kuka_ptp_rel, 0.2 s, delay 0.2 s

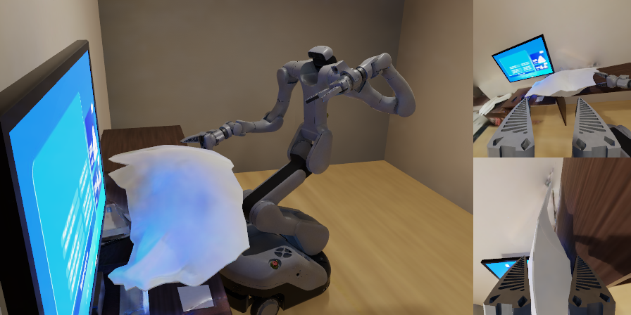R joints -85 -15 -13 -105 105 0 -20, 446 -116 116, 95 27 -17, -17 -4 -98, 119. L joints 139 19 -146 -168 -126 66 -12, 21 320 413, 93 -3 -36, -13 -95 -28, 119. Base. Camera 1200 1659 792, -48 -81 -34, -86 51 0

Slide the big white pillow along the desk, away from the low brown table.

R: PTP_REL {A1 0.92, A2 0.21, A3 -0.17, A4 1.17, A5 -0.01, A6 -0.11, A7 0.25}
